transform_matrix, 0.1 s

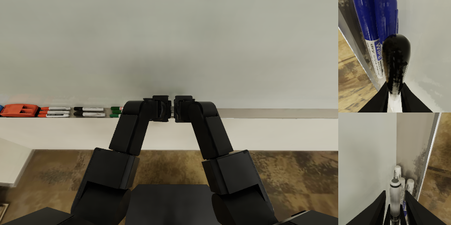R 557 -20 66, 55 10 -83, -83 0 -55, 29. L 562 26 59, 50 -40 -77, 84 0 55, 17. Base. Camera 218 26 622, 50 0 -87, 0 -100 0
right matrix: 0.055 -0.833 0.550 0.557 -0.995 0.001 0.100 -0.020 -0.083 -0.553 -0.829 0.066; gripper: 0.029
left matrix: 0.218 0.838 0.501 0.562 0.918 -0.001 -0.397 0.026 -0.332 0.546 -0.769 0.059; gripper: 0.017
base: 0.000 0.000 0.000

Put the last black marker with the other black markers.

right matrix: 0.076 -0.841 0.536 0.550 -0.994 -0.021 0.108 -0.023 -0.079 -0.541 -0.837 0.075; gripper: 0.032
left matrix: 0.219 0.839 0.499 0.561 0.914 0.002 -0.405 0.037 -0.341 0.544 -0.766 0.059; gripper: 0.010
